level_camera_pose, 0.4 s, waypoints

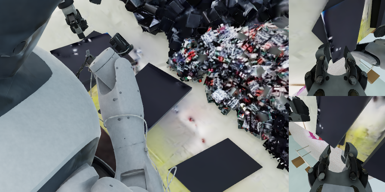R -158 881 501, -31 83 47, 69 54 -48, 45. L -228 894 667, 32 87 -39, 26 -47 -84, 39. Camera 987, 0 91 42, 100 0 0
R461720375469583547569554452045 L443724417532587461526453416039

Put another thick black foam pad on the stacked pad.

R457726376468583546568554451044 L442728419531587462527453416038
